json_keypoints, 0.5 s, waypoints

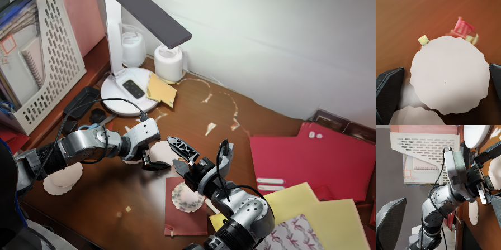R 332 -41 139, 31 95 -7, 1 -8 -100, 82. L 383 29 10, 56 -54 -63, -69 -72 -1, 81. Camera 19 -239 759, 51 27 -82, 47 -88 0
{"right": {"points": [294.5, -154.3, 147.7, 331.8, -36.7, 190.1, 332.6, -44.7, 88.2]}, "left": {"points": [315.2, 93.5, 84.8, 348.0, -7.4, 9.4, 417.8, 65.1, 10.0]}}

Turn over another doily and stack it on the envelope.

{"right": {"points": [295.8, -154.9, 147.1, 332.3, -37.4, 190.3, 332.5, -44.4, 88.3]}, "left": {"points": [313.0, 93.0, 81.8, 353.2, 2.8, 4.1, 404.4, 56.6, 3.7]}}
